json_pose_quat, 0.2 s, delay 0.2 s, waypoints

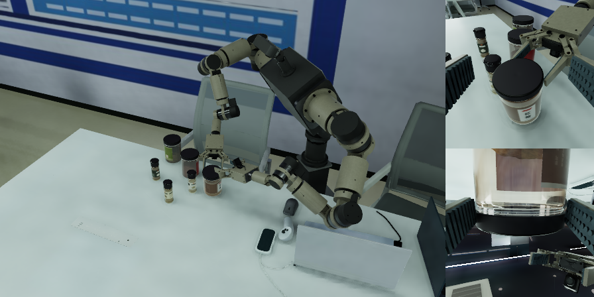R 437 79 114, 38 86 -34, -91 40 0, 70. L 421 166 193, 32 -90 -29, -94 -34 0, 75. Camera 927 1531 1276, -29 -77 -56, -94 35 0
{"right": {"position": [0.437, 0.079, 0.114], "rotation": [0.481, -0.446, 0.687, 0.314], "gripper": 0.070}, "left": {"position": [0.421, 0.166, 0.193], "rotation": [0.341, 0.657, -0.465, 0.486], "gripper": 0.075}}

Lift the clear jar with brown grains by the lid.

{"right": {"position": [0.437, 0.079, 0.108], "rotation": [0.482, -0.446, 0.686, 0.314], "gripper": 0.030}, "left": {"position": [0.420, 0.166, 0.193], "rotation": [0.340, 0.657, -0.465, 0.486]}}
